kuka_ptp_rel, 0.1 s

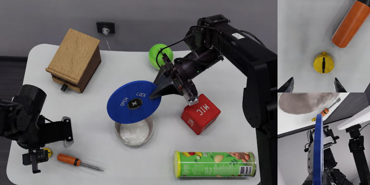R joints 16 138 108 -83 -61 85, 346 -50 158, -43 79 -43, -89 -30 34, 9. L joints -13 94 40 -31 -1 65, 238 251 48, 3 -1 -100, -98 -21 -3, 45. Camera 7 0 865, 43 -2 -90, 0 -100 2

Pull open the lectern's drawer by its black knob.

R: PTP_REL {A1 0.01, A2 0.36, A3 0.43, A4 -0.24, A5 -0.09, A6 -4.09}
R: GRIP(0.0)
L: PTP_REL {A1 1.27, A2 0.23, A3 0.03, A4 2.03, A5 1.71, A6 -1.83}
L: GRIP(46.0)
